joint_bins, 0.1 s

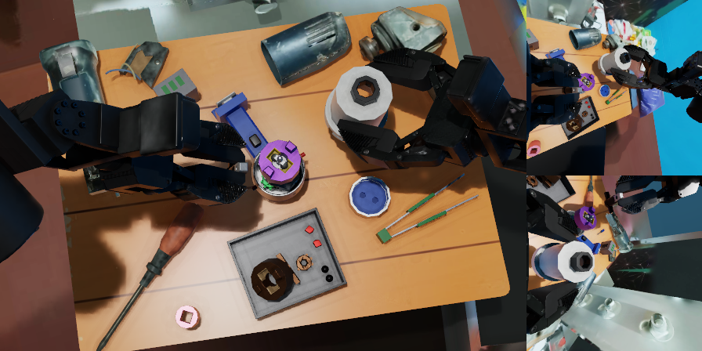R joints -41 -53 68 -97 -44 8 24, 467 -62 139, 32 80 -50, 93 -37 0, 65. L joints -25 54 -39 -128 20 48 -50, 360 71 192, 7 -67 -74, -100 -9 -1, 12. Camera 192 28 1016, 19 1 -98, 7 -100 0

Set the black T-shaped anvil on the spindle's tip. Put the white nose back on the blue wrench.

128 128 128 128 128 128 128 162 140 124 138 124 134 130 143 0
